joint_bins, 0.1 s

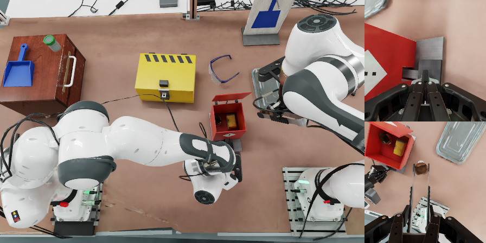R joints 18 -35 22 -141 11 94 6, 220 -311 334, -19 -16 -97, 44 -89 7, 42. L joints -66 45 -19 -105 97 136 -70, 167 -161 26, 61 -38 -69, -78 -12 -62, 0. Camera -39 5 1038, 32 4 -95, -1 -100 -5

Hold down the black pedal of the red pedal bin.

127 131 133 131 132 129 139 4 128 128 128 128 128 128 128 1
